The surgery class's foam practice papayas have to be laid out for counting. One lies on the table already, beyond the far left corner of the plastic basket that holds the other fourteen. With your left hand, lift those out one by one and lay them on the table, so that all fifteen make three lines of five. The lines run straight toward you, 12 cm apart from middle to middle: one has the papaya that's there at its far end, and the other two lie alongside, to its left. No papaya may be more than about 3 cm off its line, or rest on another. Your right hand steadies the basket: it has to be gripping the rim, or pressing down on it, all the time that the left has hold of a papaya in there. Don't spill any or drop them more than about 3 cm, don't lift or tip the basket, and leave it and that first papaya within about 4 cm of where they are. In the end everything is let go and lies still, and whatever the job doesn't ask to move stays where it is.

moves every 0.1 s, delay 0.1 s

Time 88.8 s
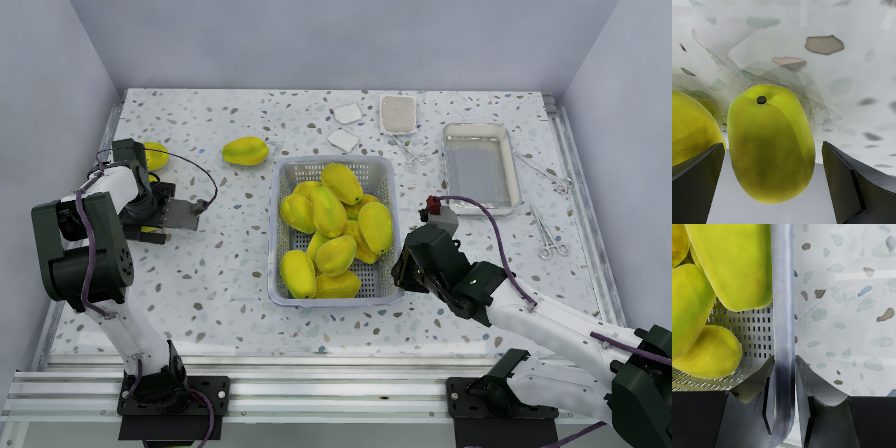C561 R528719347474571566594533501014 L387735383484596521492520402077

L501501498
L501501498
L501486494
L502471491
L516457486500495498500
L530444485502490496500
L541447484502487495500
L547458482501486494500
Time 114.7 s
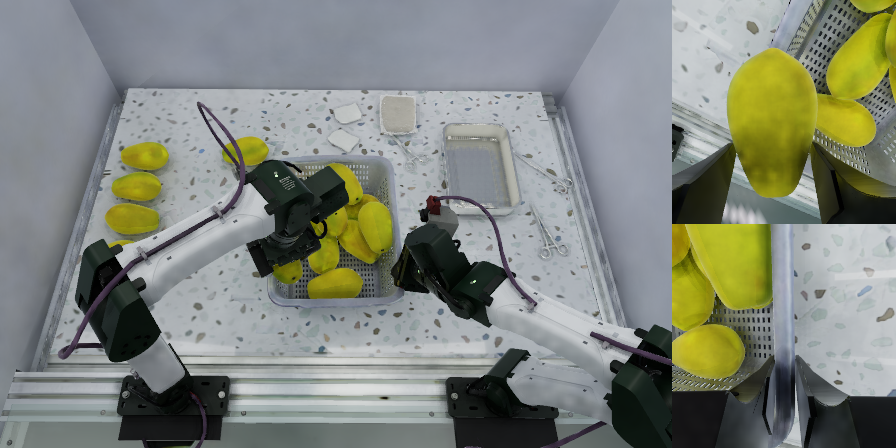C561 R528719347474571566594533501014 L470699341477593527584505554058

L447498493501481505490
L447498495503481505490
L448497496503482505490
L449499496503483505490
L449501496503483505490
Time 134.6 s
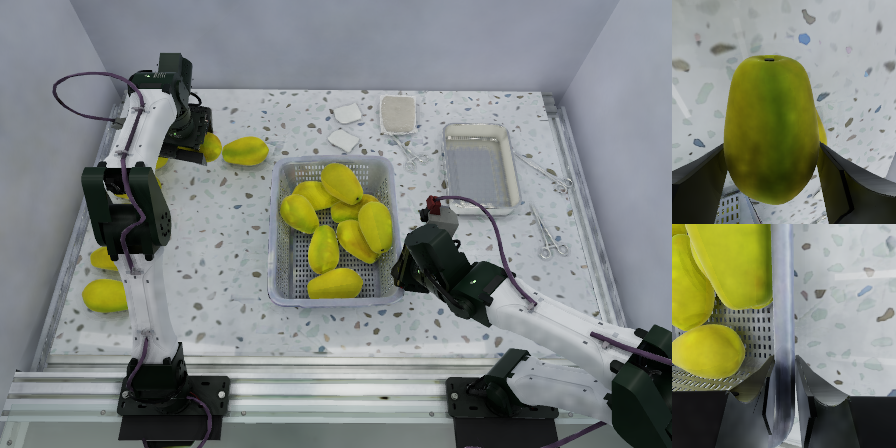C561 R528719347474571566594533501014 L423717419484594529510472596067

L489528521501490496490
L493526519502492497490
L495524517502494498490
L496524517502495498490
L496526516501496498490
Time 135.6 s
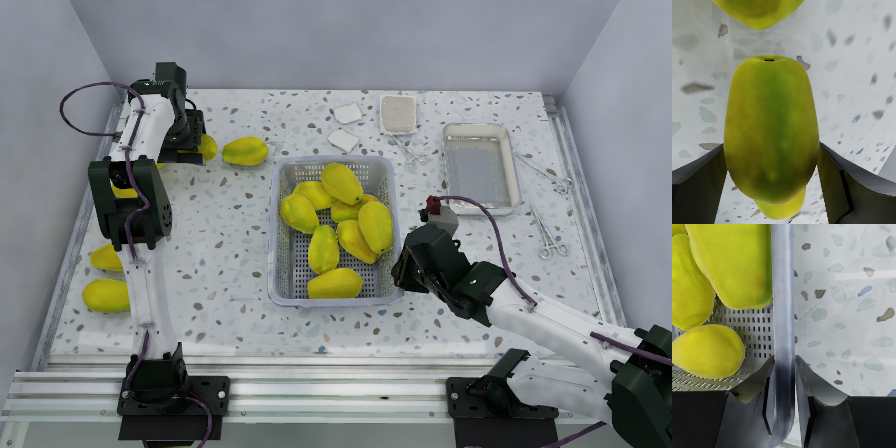C561 R528719347474571566594533501014 L418728426485595529495470595067

L499525509
L498521508
L499517508
L499514507
L499514506
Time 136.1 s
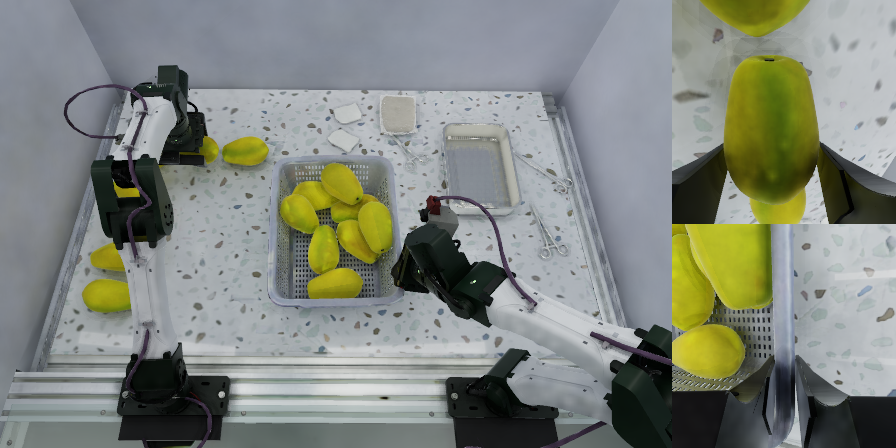C561 R528719347474571566594533501014 L418731427485595528495471596067

L499514506
L498514506
L499513505
L499509503
L499502502
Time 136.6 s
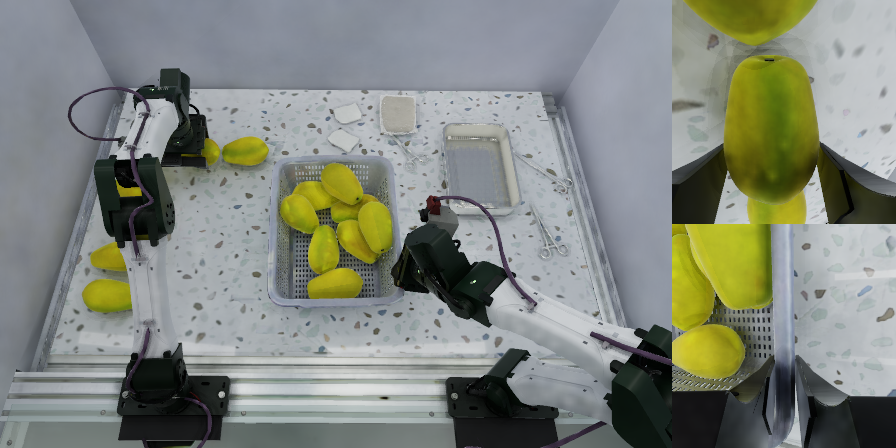C561 R528719347474571566594533501014 L418734428485595527495472596067

L499499502
hold
hold
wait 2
L499500499500500500514
L500500499500501500513
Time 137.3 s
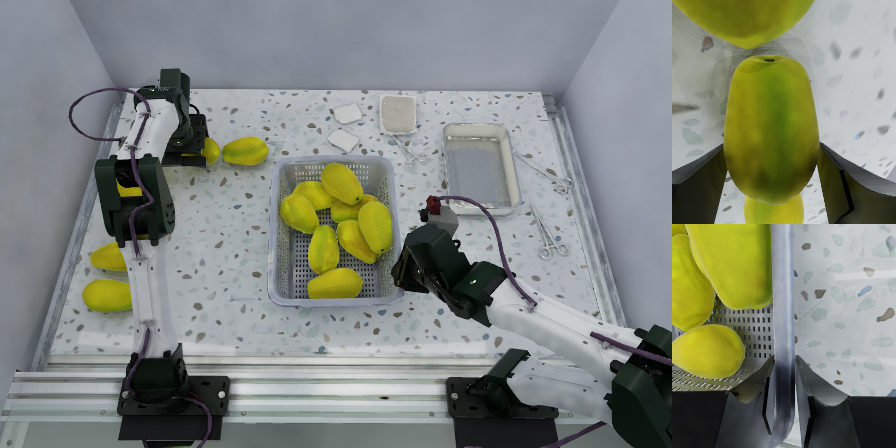C561 R528719347474571566594533501014 L418734428485595528494471595067

L500500499500501500512
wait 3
L501500498
L501501498
L501501498
L501487493
L502473488
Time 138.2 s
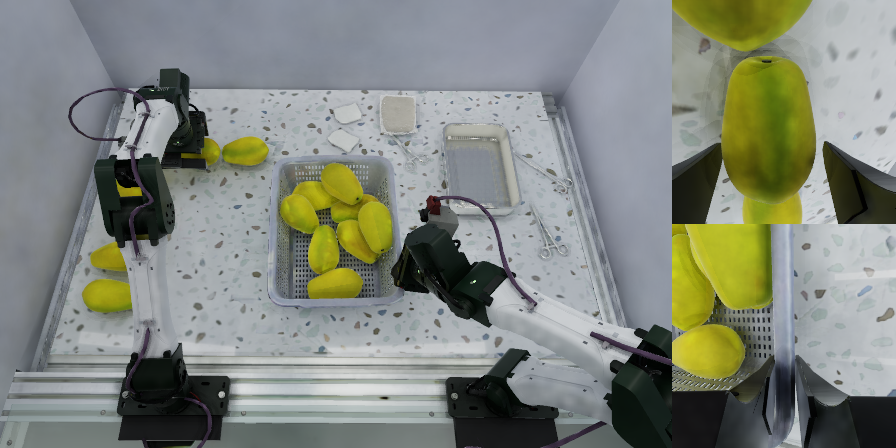C561 R528719347474571566594533501014 L418734429485595529494470595079

L514458481498505500500
L525444474498510500500
L536440473499514500500
L544444474499517500500
L548455476498518500500
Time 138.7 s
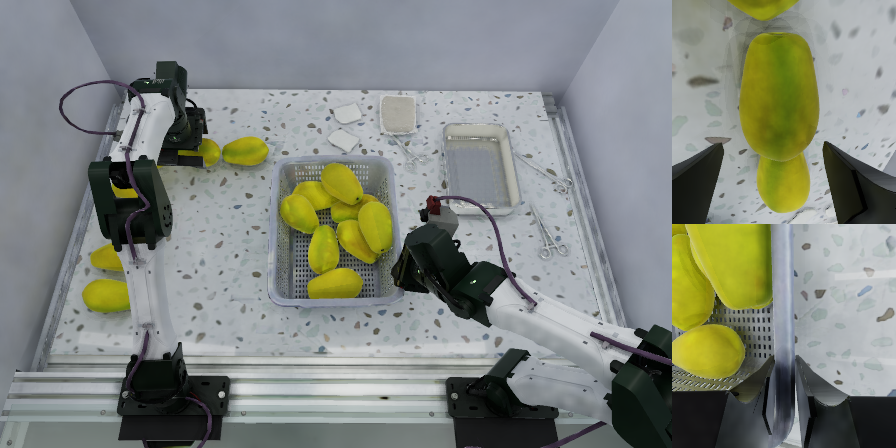C561 R528719347474571566594533501014 L423722423486595529501471596079

L550467475497518500500
L547471475497517499500
L544468477498516499500
L543464477500516499500
L546463477500516500500
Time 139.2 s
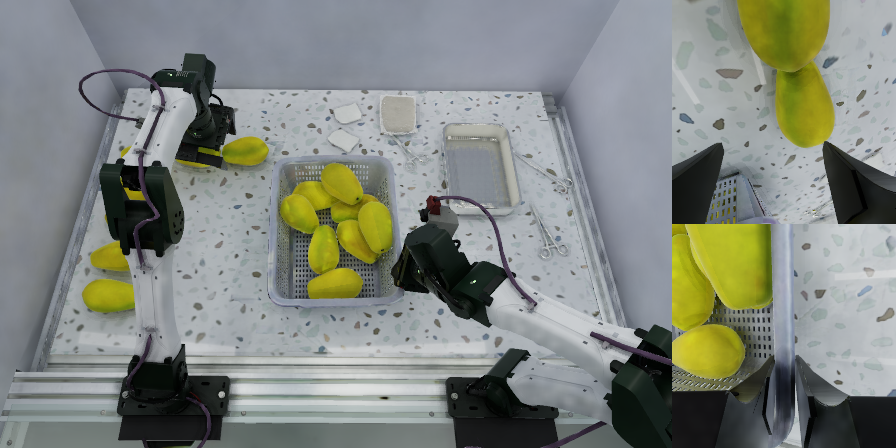C561 R528719347474571566594533501014 L437718417492596526518476595079

L545463478501516500500
L547464478501516499500
L547465477501516499500
L544467477501515499500
L545468476502516499500
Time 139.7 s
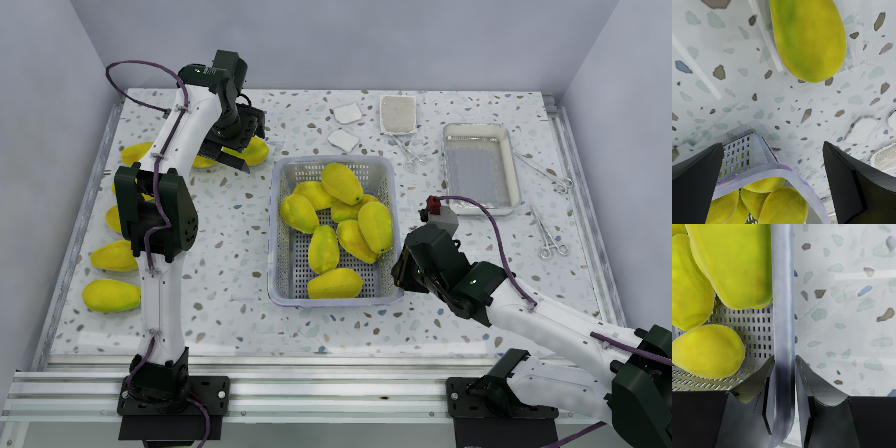C561 R528719347474571566594533501014 L455712411497597526536477590079

L546470475502516499500
L544471476502515499500
L545473476502516499500
L546474477503516499500
L544478477502515499500
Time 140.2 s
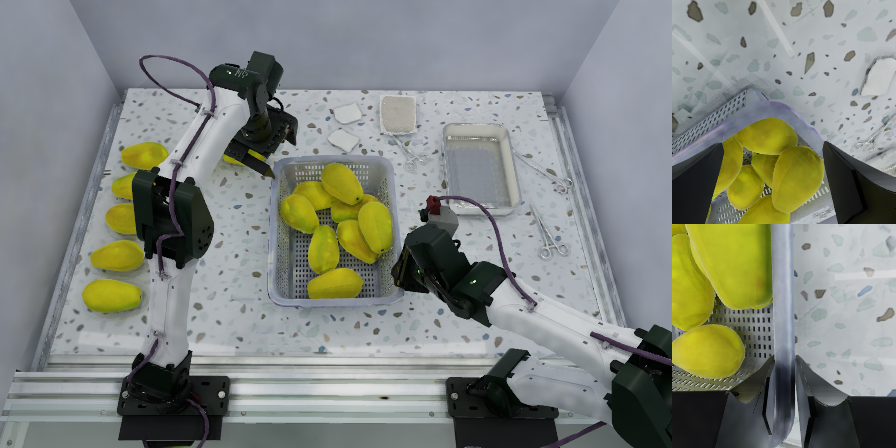C561 R528719347474571566594533501014 L471708404502596526552477582079

L545480476502515499500
L544482476502515499500
L541485478501515499500
L530489482500511500500
L526491485500510500500
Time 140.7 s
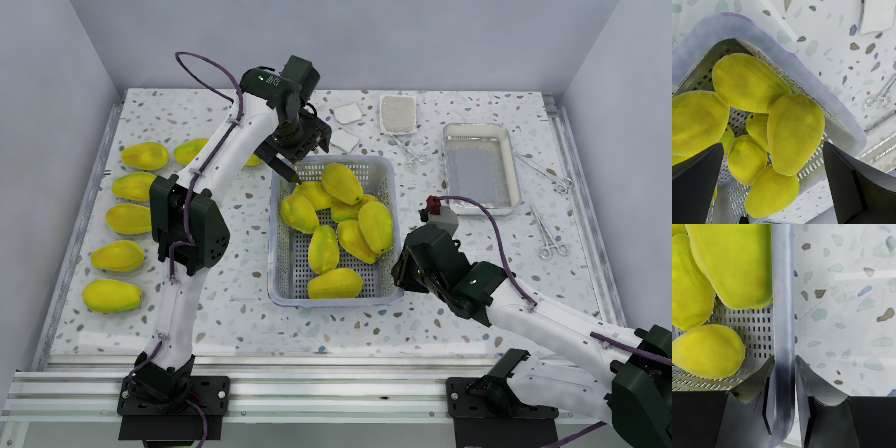C561 R528719347474571566594533501014 L487703397509595529565472571079

L522499486499509501500
L520504486497508502500
L519505486497508502500
L519503487498507501500
L517502486498507501500
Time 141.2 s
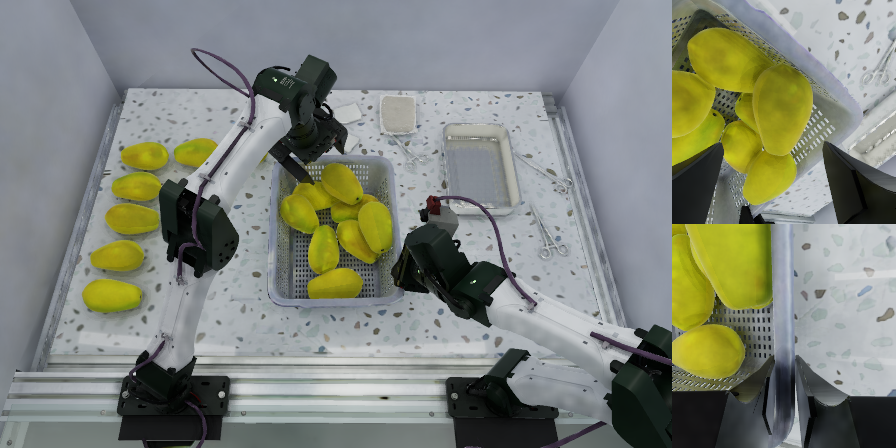C561 R528719347474571566594533501014 L493702395510595529569472566079

L515501488498506501500
L514500490498505501500
L514501490498505501500
L512502489498505501500
L509504488497504502500
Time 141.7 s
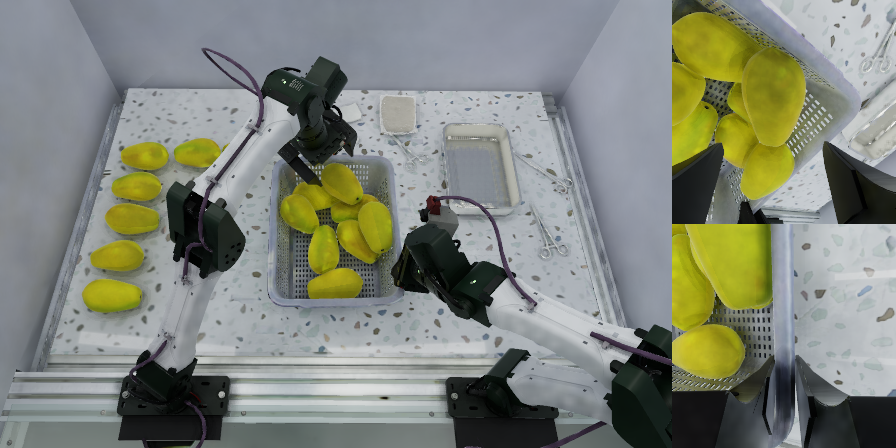C561 R528719347474571566594533501014 L496702394512595529572471564079

L507503490498504501500
L505503492498503501500
L505503493498503501500
L505503493498503501500
L505503493498502501500
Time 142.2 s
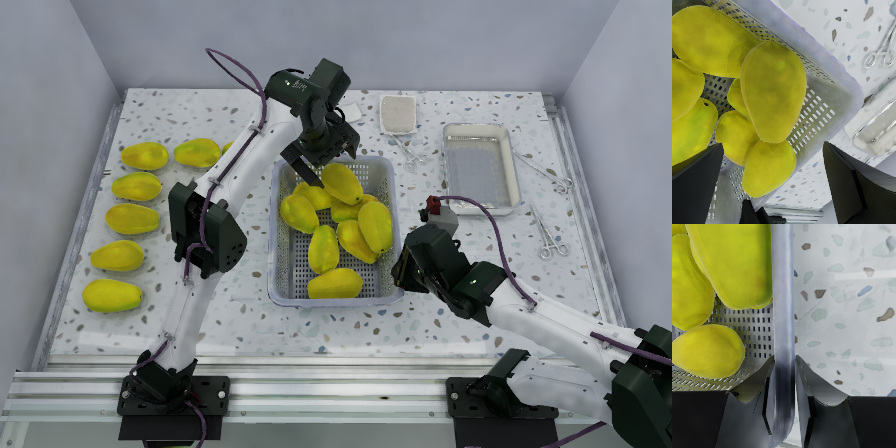C561 R528719347474571566594533501014 L497702393512595529573472562079

L504502495
L502501497
hold
L498499501
L499499501
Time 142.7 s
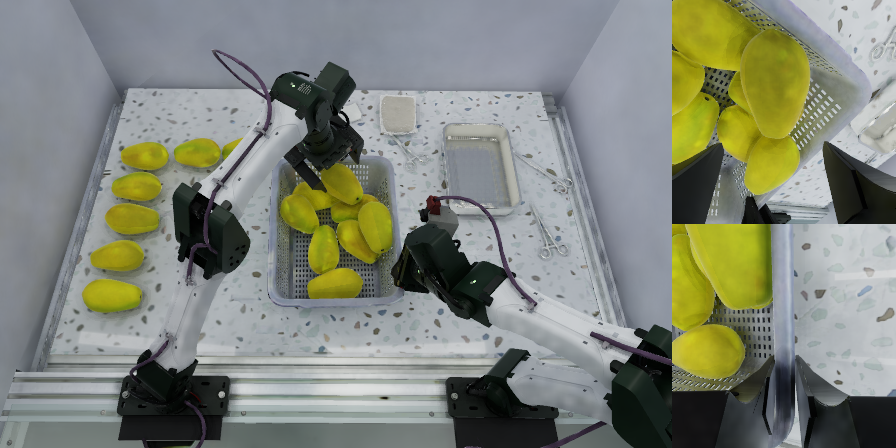C561 R528719347474571566594533501014 L498703391512596527574474562079

L499499501
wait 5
L504513504
L506526508
L508534510
L509536511
L510530513503499498500
L509528513503499498500
L508526511
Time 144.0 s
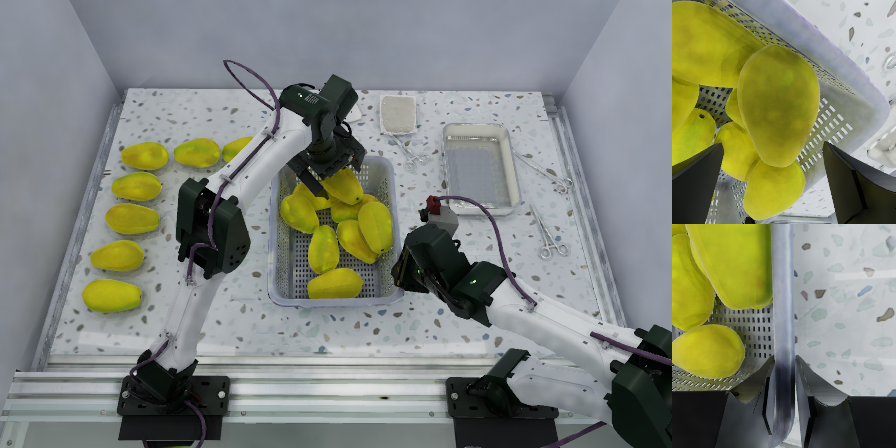C561 R528719347474571566594533501014 L500712393511596526574475562079

L507520510
L505518508
L504518506
L503519505
L503519505
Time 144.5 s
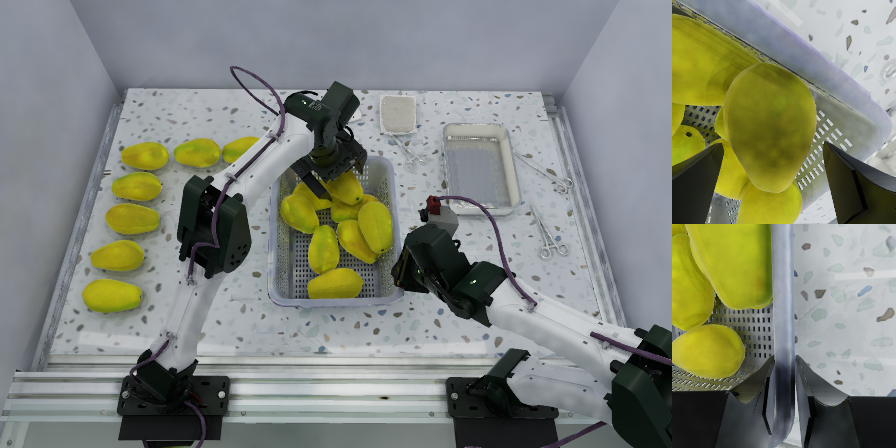C561 R528719347474571566594533501014 L501717395512595527574473561079

L503520505
L503518504
L502515503
L501512502
L501511501
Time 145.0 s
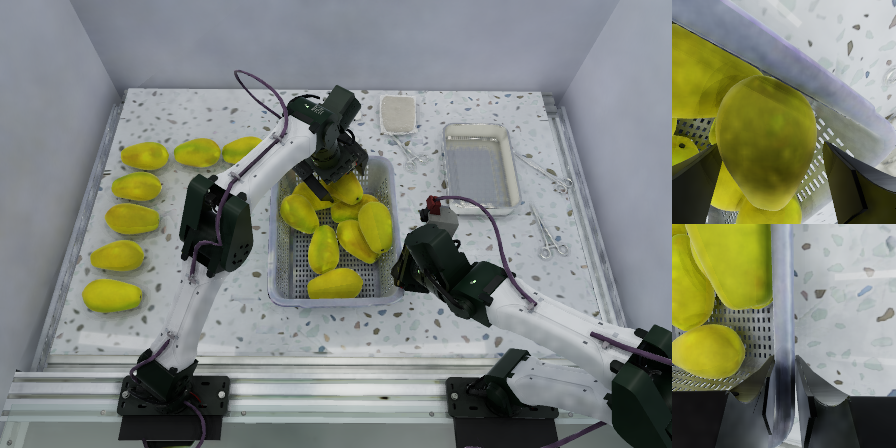C561 R528719347474571566594533501014 L502720396513595528574472561079

L500510501
L500509501
L500505501
L501502501
hold
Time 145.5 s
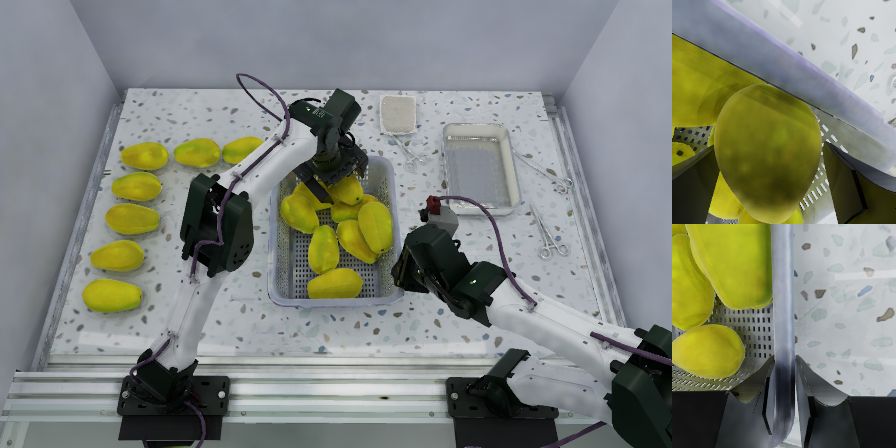C561 R528719347474571566594533501014 L502723396512595527574473562079

hold
hold
L501497499500500501460
L502493498500500501460
L499478496500500501467
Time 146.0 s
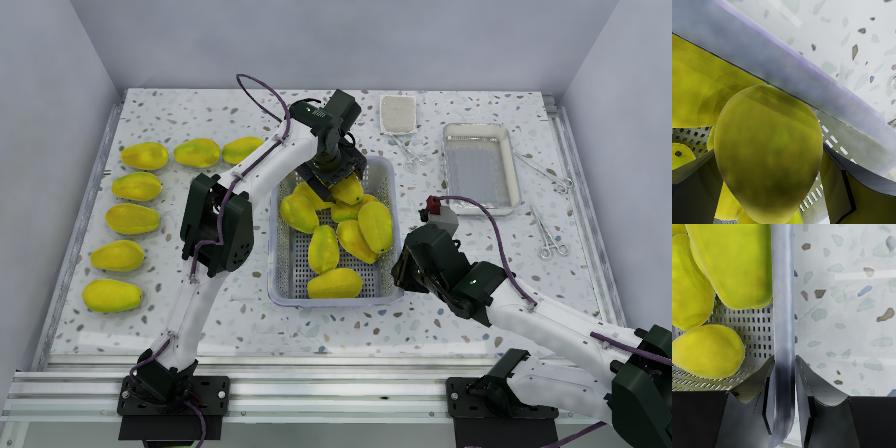C561 R528719347474571566594533501014 L502723396512595527574473562066

L496462494500500500470
L479450494499495501470
L462446494498490503470
L455457493496489504490
L454462495497489504490
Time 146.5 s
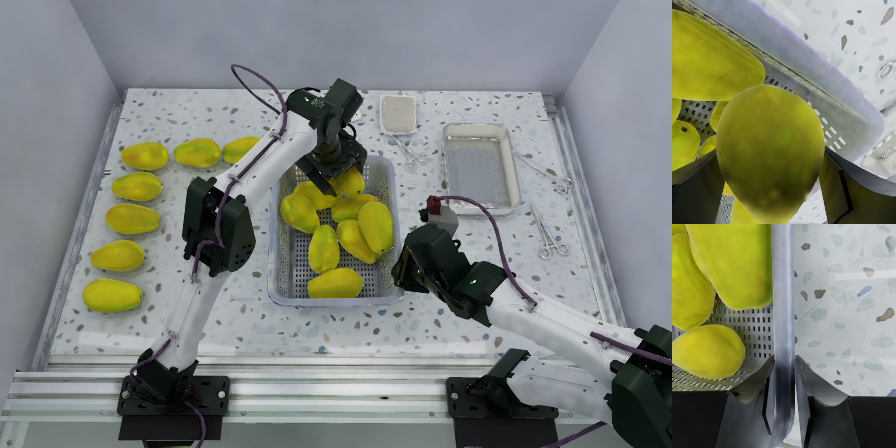C561 R528719347474571566594533501014 L500715395509596525572476565066

L459464498500490502490
L467463499502492501490
L475463498504494500490
L478467496503495500490
L479472496502495500490
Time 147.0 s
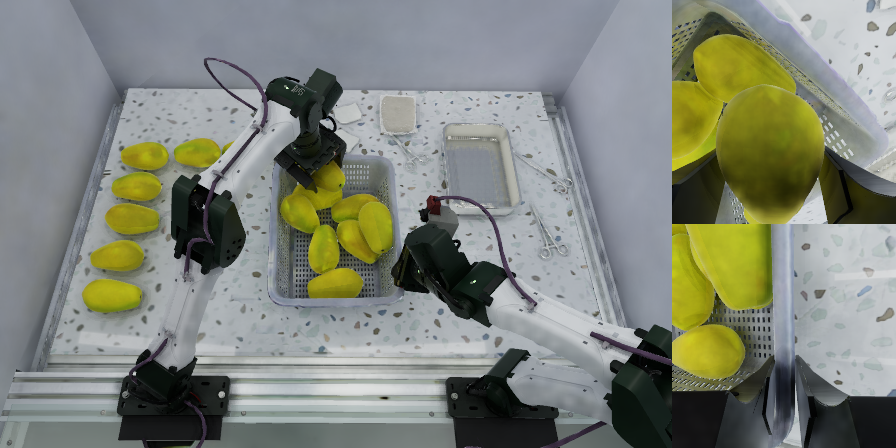C561 R528719347474571566594533501014 L491711396505597524567479571066

L478474497502495500490
L477475497502495500490
L478474497502495501490
L481473497502496500490
L485473498503497500490
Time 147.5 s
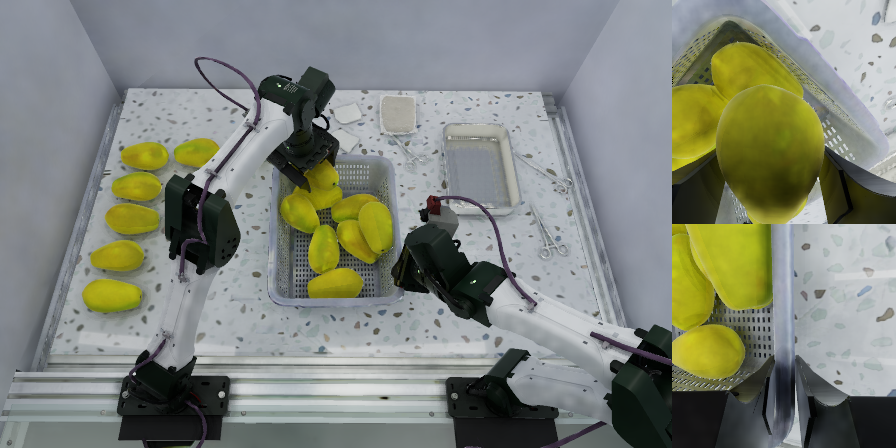C561 R528719347474571566594533501014 L487711396502597523564481574066

L487473498503498499490
L488473498504498499490
L489473499504498499490
L489473499504498499490
L490475498503498499490
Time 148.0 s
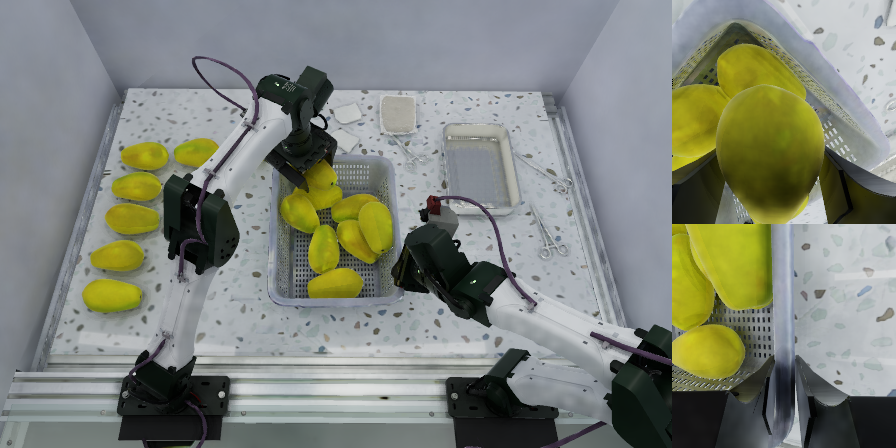C561 R528719347474571566594533501014 L486709395502597523564481575066

L492481499503499499490
L497490500
hold
L502505500
L502506501
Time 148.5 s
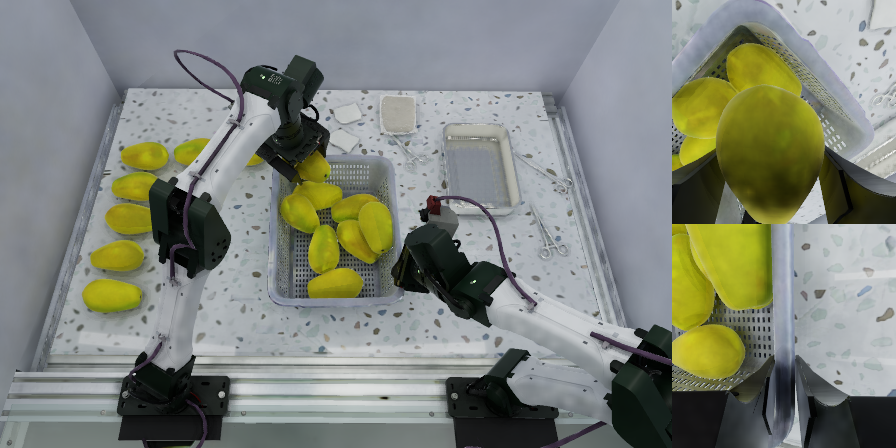C561 R528719347474571566594533501014 L484702395503596526562478575066

L502506501
L502506501
L502506501
L502506501
L502506501
L502505501
L502505501
L499485497
L496466494
L494457492
L490460484500500500490
L487482478495500502490
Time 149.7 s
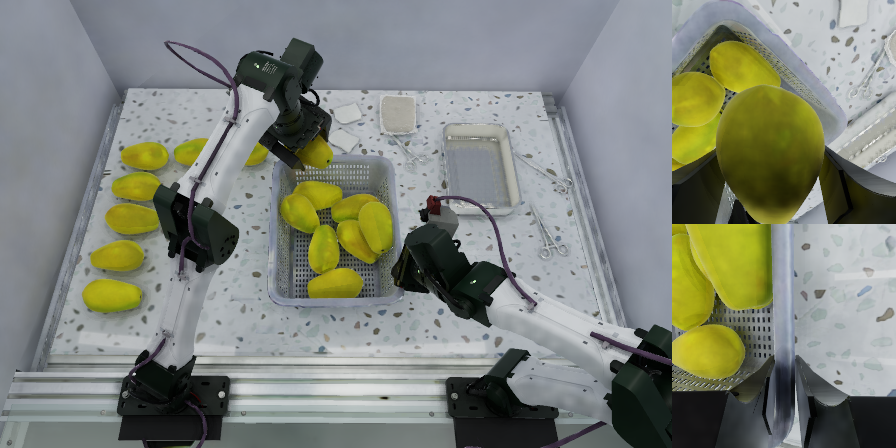C561 R528719347474571566594533501014 L485691397506594533561470573066

L488496481494501503490
L492494487497501501490
L494493490
L494490492
L495485494
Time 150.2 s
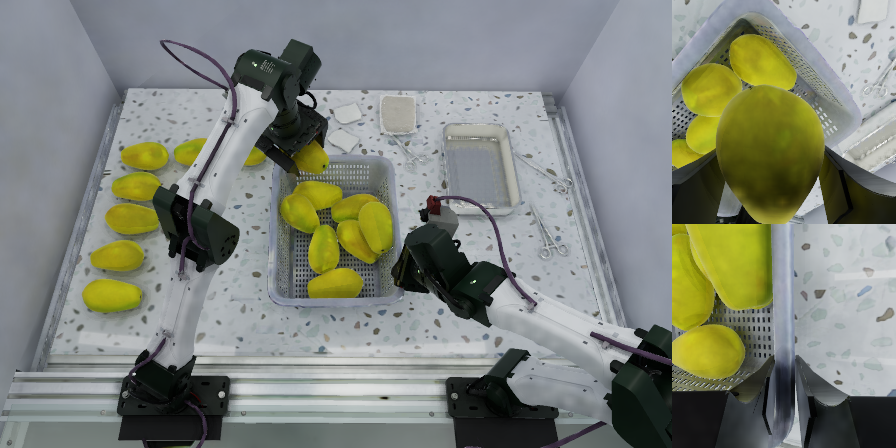C561 R528719347474571566594533501014 L483694394503596527562477575066

L496484494
L496487495
L497492496
L499501498
L501508500497500501490
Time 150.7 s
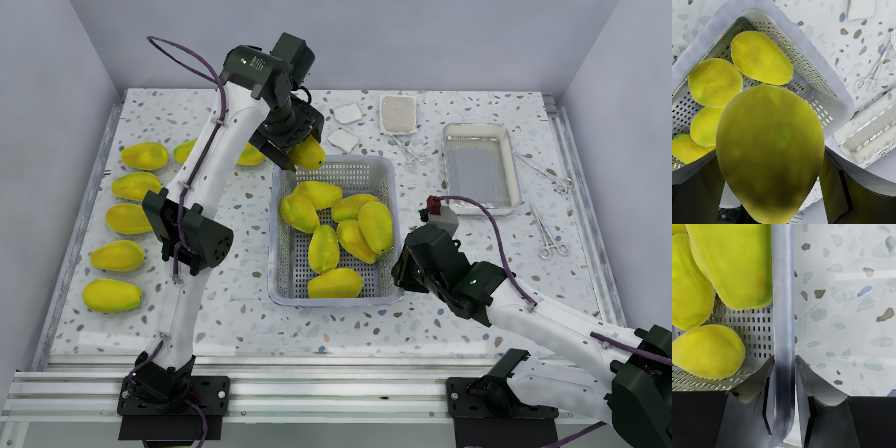C561 R528719347474571566594533501014 L481687392505595531562473574066

L502510501497500501490
L502509501
L503510503
L503510504
L502508503
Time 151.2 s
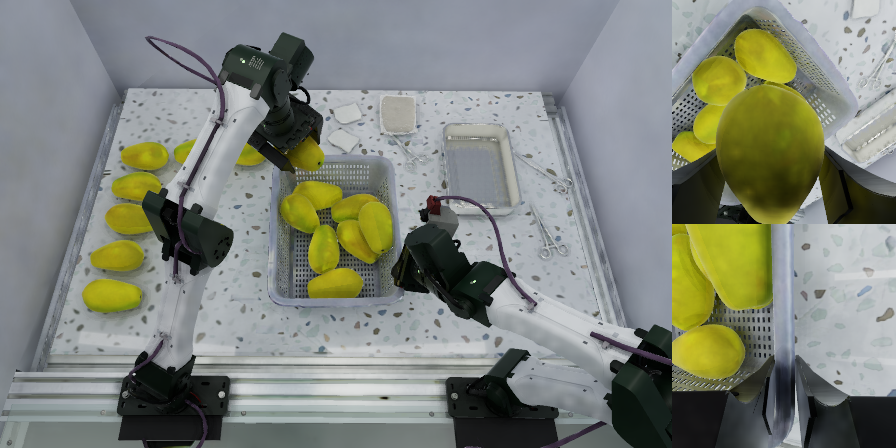C561 R528719347474571566594533501014 L481689392504596528562475574066

L502503502
L501498500
L501497500
L501497500
L487503502501496500490
L474510504502492501490
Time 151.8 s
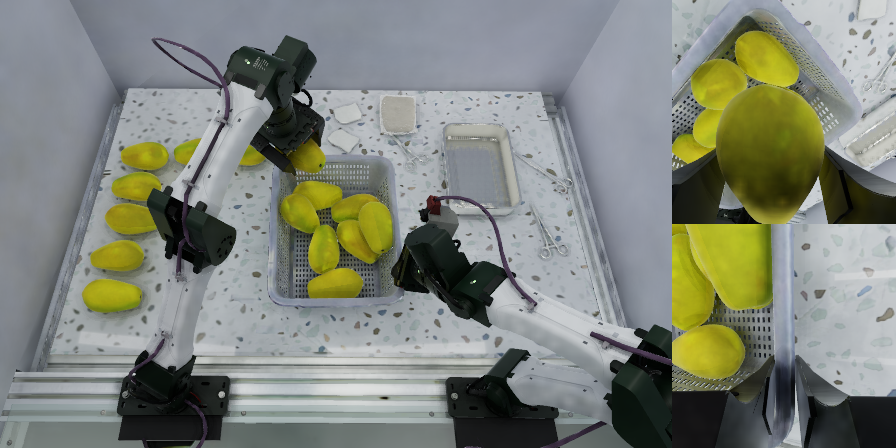C561 R528719347474571566594533501014 L481691392504596527563477574066

L472509505502491500490
L466499513507489499490
L466494519511487499490
L466499515509487501490
L461505513506486503490
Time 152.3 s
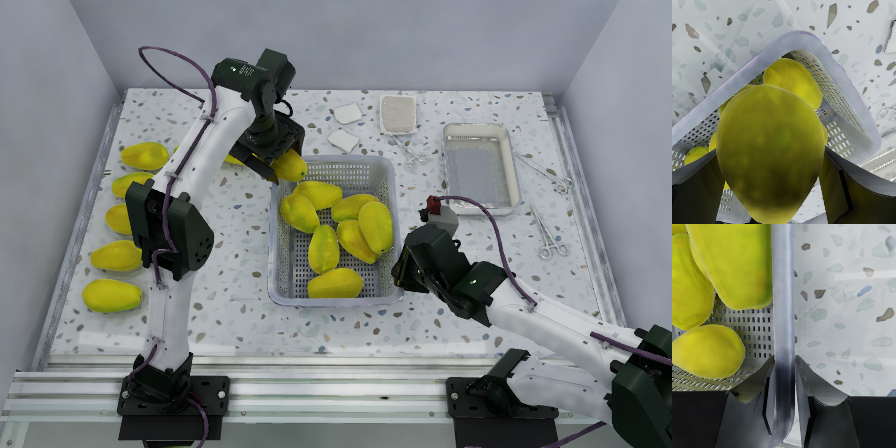C561 R528719347474571566594533501014 L469699392498598522555483582066

L459506515506486503490
L460506513505486504490
L457507512505486504490
L456506511506485505490
L459505510506486504490
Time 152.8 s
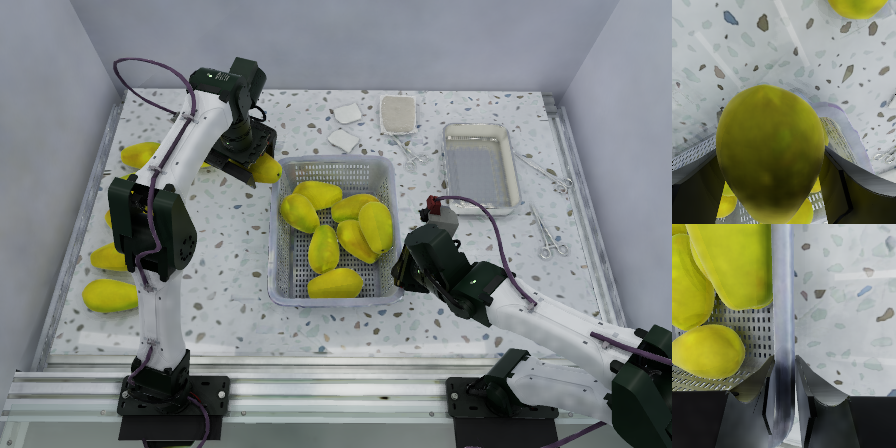C561 R528719347474571566594533501014 L455707395491598519543486589066

L457505510506486505490
L456505512507486505490
L458505510507487505490
L456506510507486506490
L455506511507486506490
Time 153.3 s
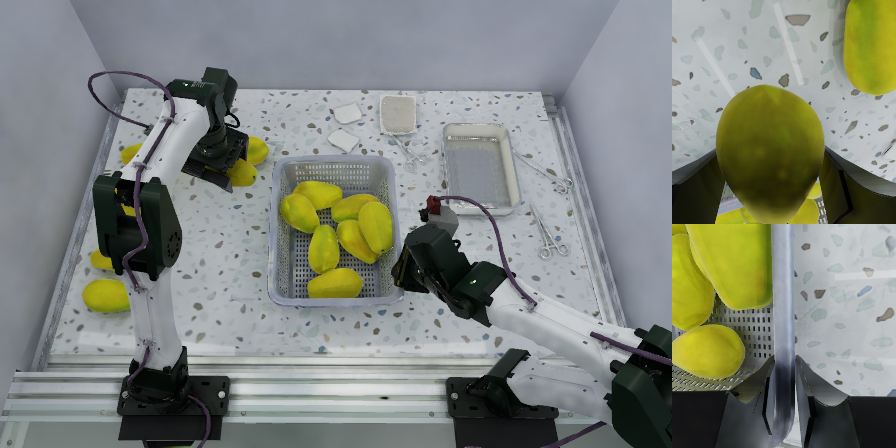C561 R528719347474571566594533501014 L440714398484597517529488595066

L458505510508486506490
L456508510508486507490
L456511510507485507490
L459508511507486507490
L461513513508486507490
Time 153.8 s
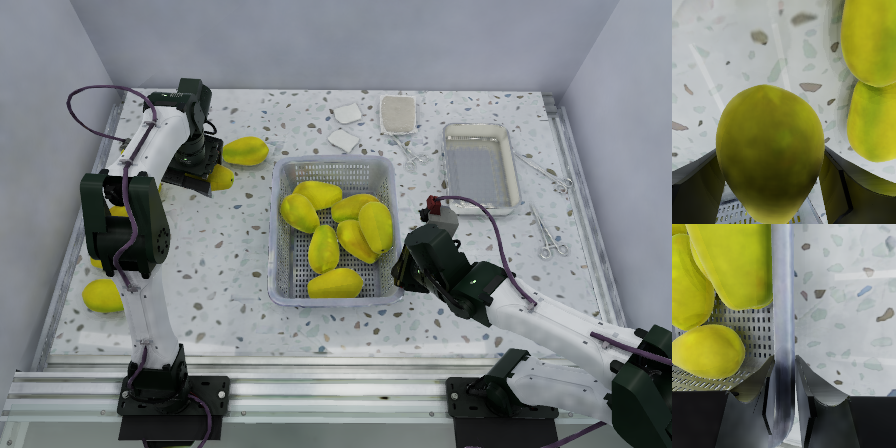C561 R528719347474571566594533501014 L426721400477596517516486598066

L464520512507487507490
L469525510505488507490
L477519508504490506490
L482520509503492506490
L486523506502493505490
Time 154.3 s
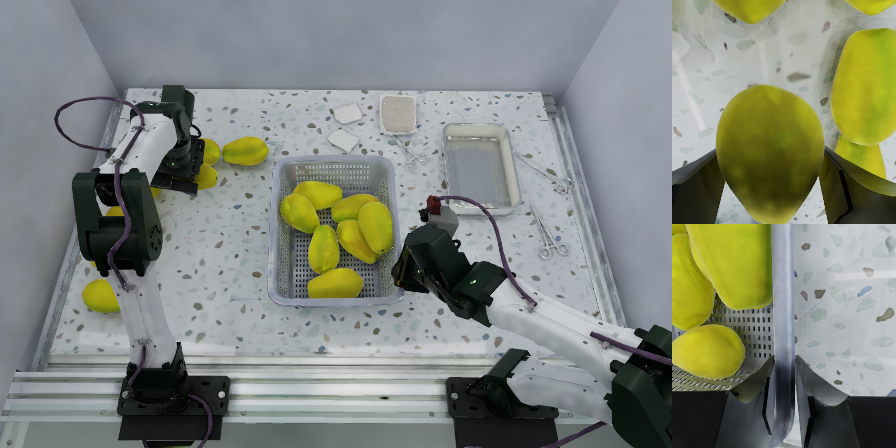C561 R528719347474571566594533501014 L418726404472594520506481598066

L487524504501494505490
L488524503500494504490
L488518502500495504490
L489516502500496504490
L489515501500496504490
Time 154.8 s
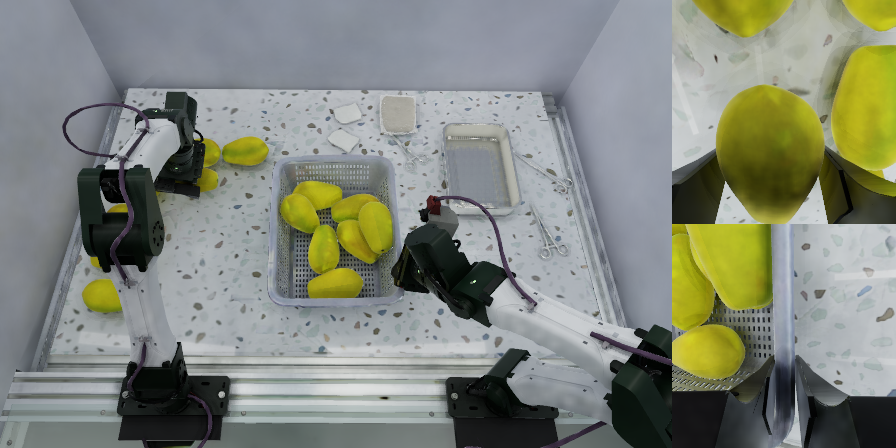C561 R528719347474571566594533501014 L417731405470593520503480598066

L490516500500496504490
L490518499499496504490
L491518499499497503490
L491514499499497503490
L491511498499497503490
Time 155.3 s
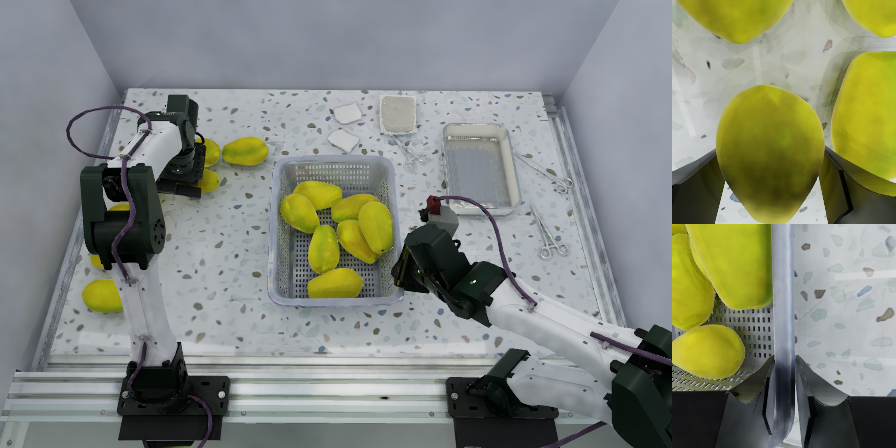C561 R528719347474571566594533501014 L417734406470593521503479598066

L491509497499497503490
L491509497499497503490
L492509497499497503490
L492509497499497503490
L492508496499497503490
L494505498499498502490
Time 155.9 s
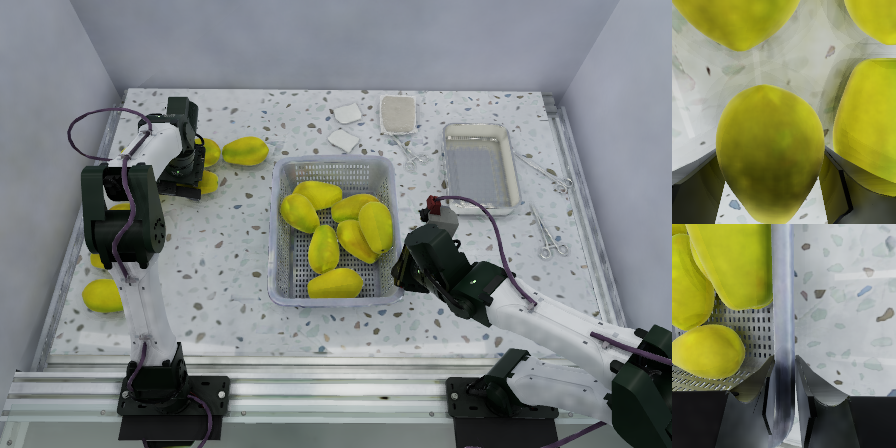C561 R528719347474571566594533501014 L416736406469593520502480598066

L496502499
hold
L500498501
L501498501
L501498501
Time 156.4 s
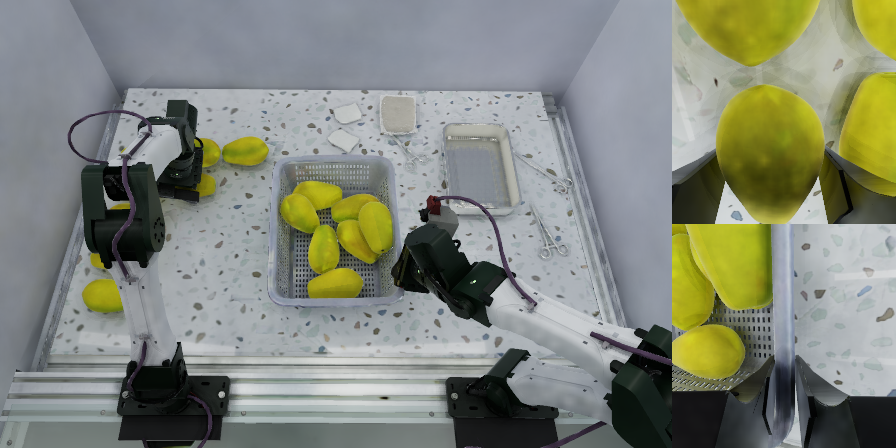C561 R528719347474571566594533501014 L414737406467592519500480598066

L501498501
L501498501
L501498501
L501498501
L501499501
L501498501
L501499501500500500514
L501499501500500500513
L501498501500500500512
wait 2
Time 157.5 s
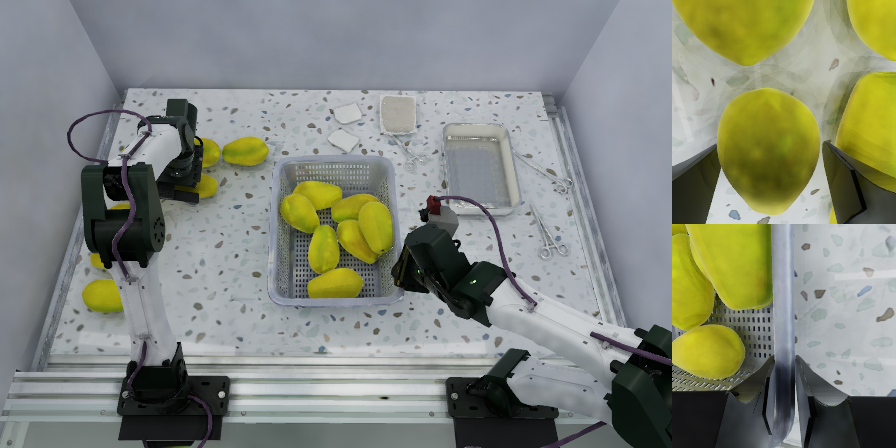C561 R528719347474571566594533501014 L414736406467592520500479598078

L501502498
L501502497
L501502498
L501501498
L501488495
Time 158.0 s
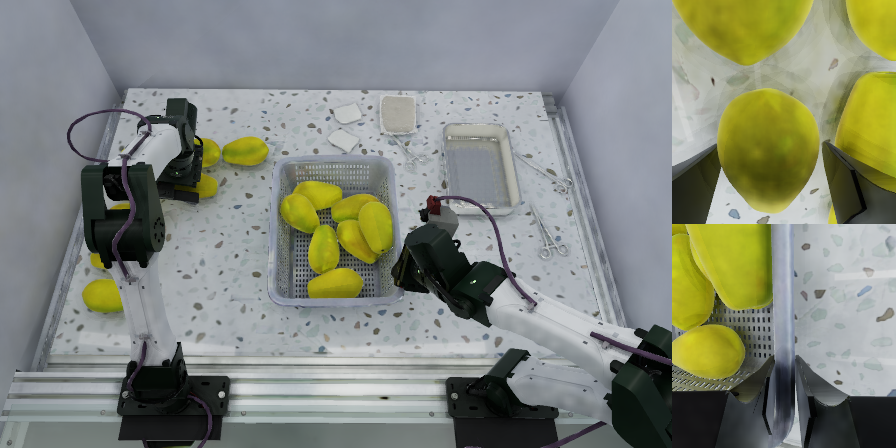C561 R528719347474571566594533501014 L414736406467592519500480598078

L502474492
L510460487499507500500
L518447484499514499500
L529442479499521498500
L538441477498526497500
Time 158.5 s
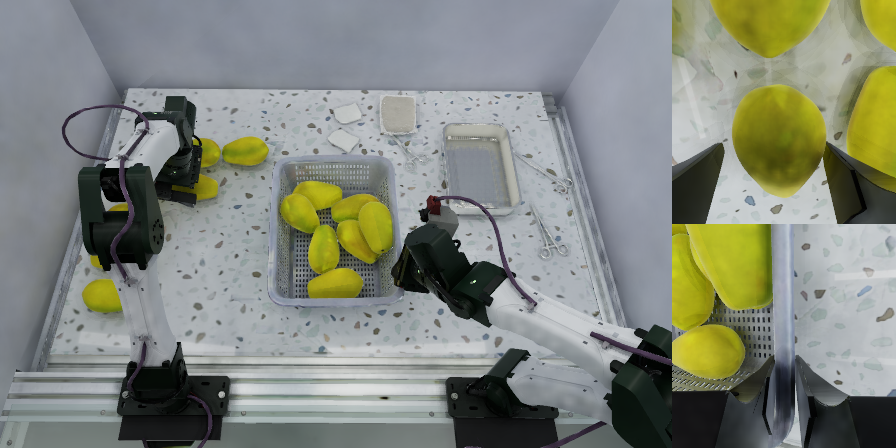C561 R528719347474571566594533501014 L416729401467593516506485599078

L545450475498528497500
L547460474496529496500
L536472477497523496500
L535474477497523496500
L535473477498523496500
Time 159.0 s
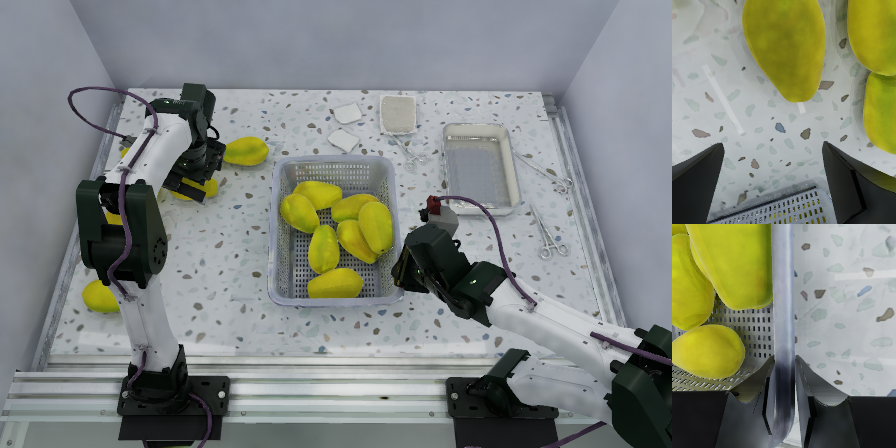C561 R528719347474571566594533501014 L430718394474595520533489594078

L531474479499520497500
L534472477499522497500
L538471476499524496500
L532474479499521496500
L534472478500522496500
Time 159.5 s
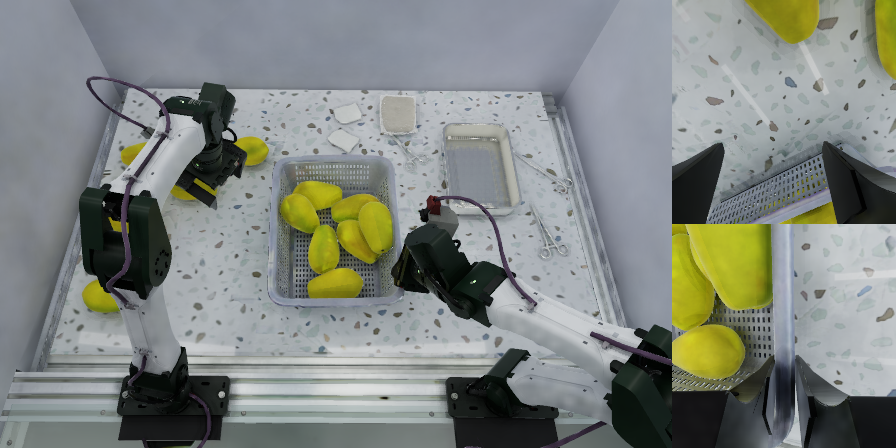C561 R528719347474571566594533501014 L441713387480596520554493584078

L536469478501523496500
L532471481502520496500
L535469480502522496500
L536469478502523496500
L531472481502520496500
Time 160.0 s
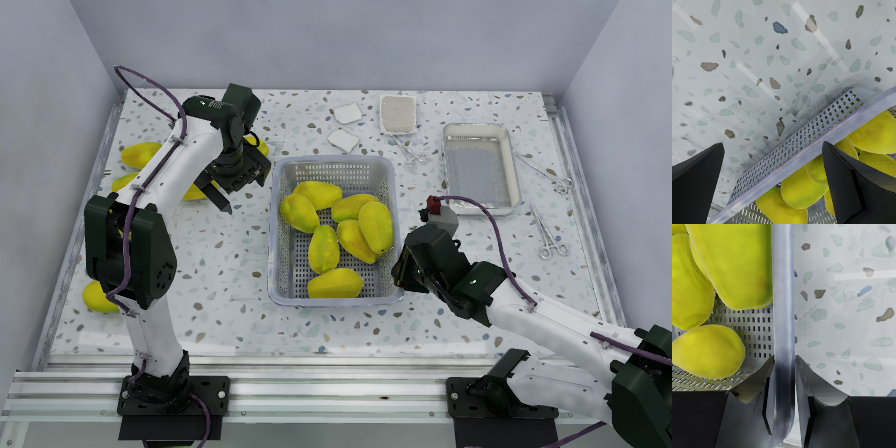C561 R528719347474571566594533501014 L452708381485596522571495570078

L534472478502522496500
L536471477502523496500
L531473480502520496500
L535477478503522496500
L536481475503523495500
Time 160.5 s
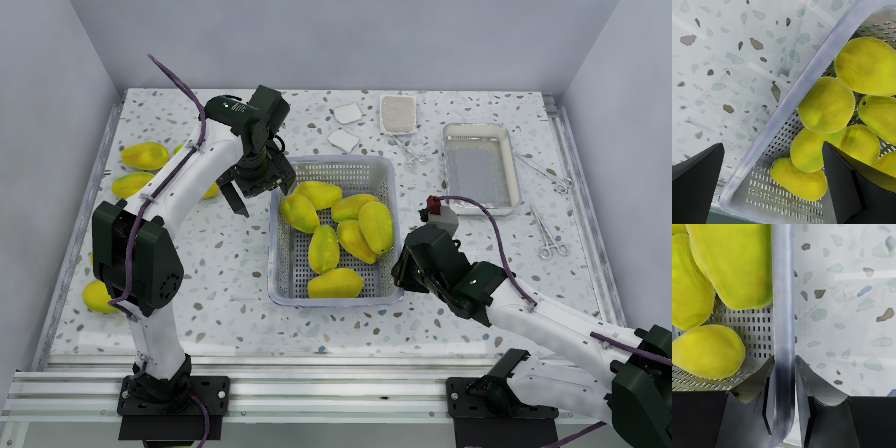C561 R528719347474571566594533501014 L463703375491597524584495554078

L531484478503520495500
L533492477503521495500
L534500476503523496500
L530503480503520496500
L530509482504521496500
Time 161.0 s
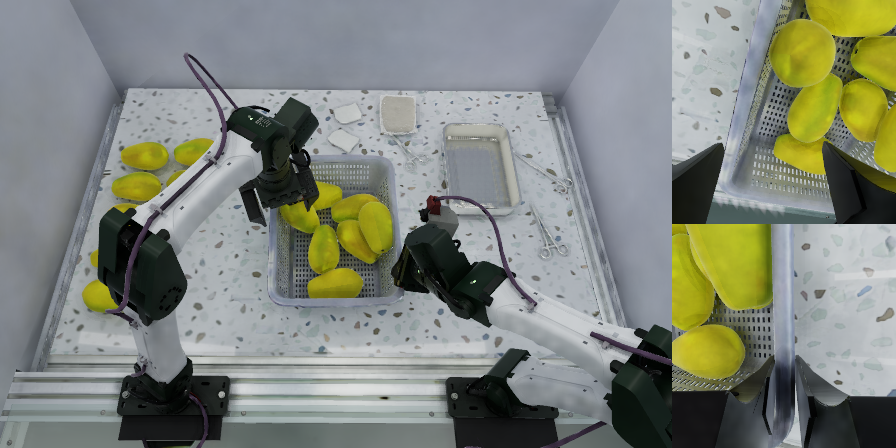C561 R528719347474571566594533501014 L474703367496597525594495534078

L529510487505520494500
L528512488505519494500
L522505494505515494500
L520502497506513493500
L519501497506513493500
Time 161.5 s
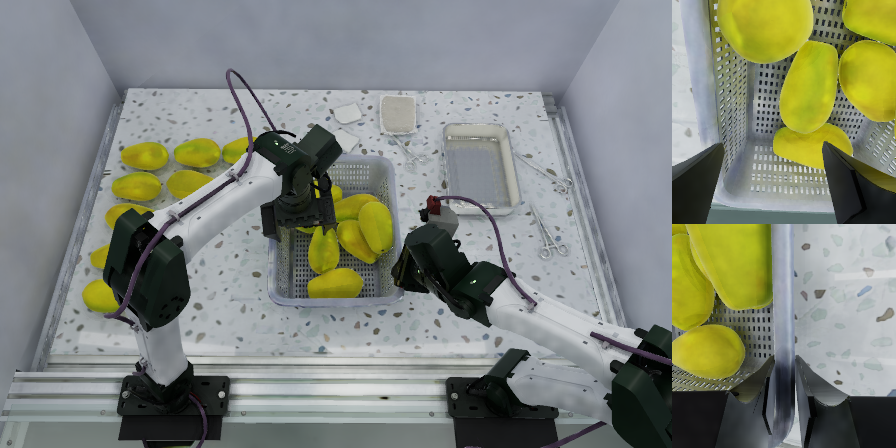C561 R528719347474571566594533501014 L481709361500597526599496515078

L517504495505512494500
L517501494505512494500
L516499496505511493500
L515498497504510493500
L514497497504509494500
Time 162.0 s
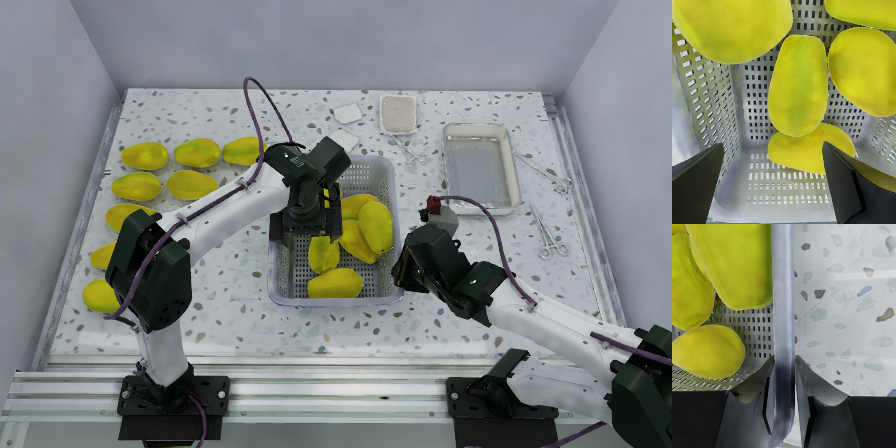C561 R528719347474571566594533501014 L485714360503596527600496506078

L514497496504509494500
L513498495504508494500
L511497496503507494500
L509494498503506494500
L509491500503505494500
